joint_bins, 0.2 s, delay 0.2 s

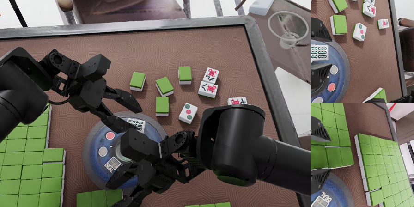R joints -49 -32 67 -110 -51 53 31, 312 119 41, -21 71 -67, 96 2 -29, 57. L joints -69 34 -79 -60 30 -1 -73, 503 59 63, -17 -69 -70, -97 25 -1, 46. Camera 161 28 752, 49 -3 -87, -7 -100 0

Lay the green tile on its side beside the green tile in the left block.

129 128 123 121 131 133 126 135 128 128 128 128 128 128 128 112
